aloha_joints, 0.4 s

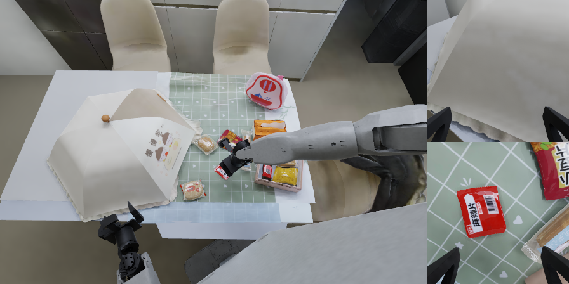R joints -24 -50 74 95 -99 -30 -46, 397 -214 92, 17 2 -98, 9 -100 -1, 79. L joints -27 5 1 -97 6 0 -1, 449 260 170, 94 2 -34, 2 -100 0, 89. Torso joints -42. Base. Head -32 64. Camera 181 20 964, 37 -23 -90, -53 -85 0
[-0.470, 0.089, 0.011, -1.689, 0.096, 0.000, -0.023, 0.99, -0.420, -0.877, 1.285, 1.664, -1.720, -0.517, -0.807, 0.87, -0.042, 0.000, 0.000, 0.000, -0.553, 1.122]

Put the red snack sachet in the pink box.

[-0.470, 0.089, 0.011, -1.689, 0.096, 0.000, -0.023, 0.99, -0.455, -0.832, 1.317, 1.618, -1.675, -0.587, -0.767, 0.88, -0.042, 0.000, 0.000, 0.000, -0.551, 1.123]
